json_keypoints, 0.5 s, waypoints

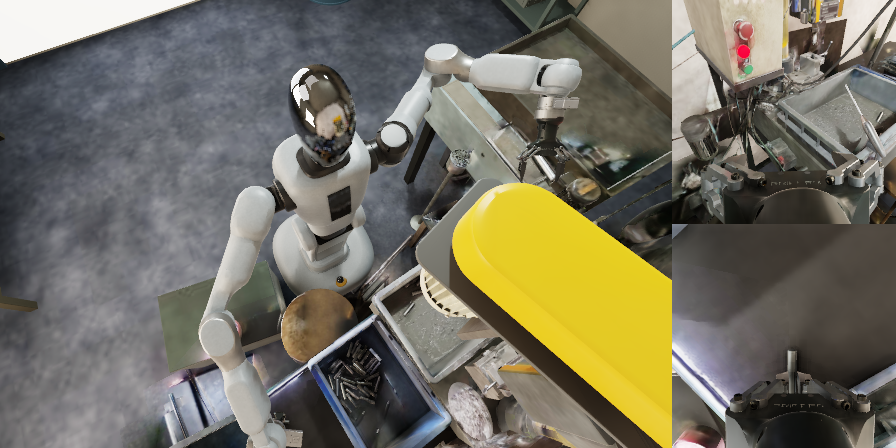R 565 -478 -179, -2 -4 -100, 84 -55 0, 10. L 295 582 293, 71 -39 -58, -49 -87 -2, 102. Camera 449 -196 1212, -32 16 -93, 45 89 0
{"right": {"points": [567.4, -473.9, -58.6, 552.4, -470.1, -178.6, 577.9, -486.8, -178.5]}, "left": {"points": [209.6, 629.2, 362.6, 265.3, 529.3, 291.7, 325.5, 635.2, 294.5]}}

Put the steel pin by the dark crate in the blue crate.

{"right": {"points": [568.1, -447.1, 44.0, 558.4, -447.5, -76.1, 576.5, -455.8, -75.9]}}
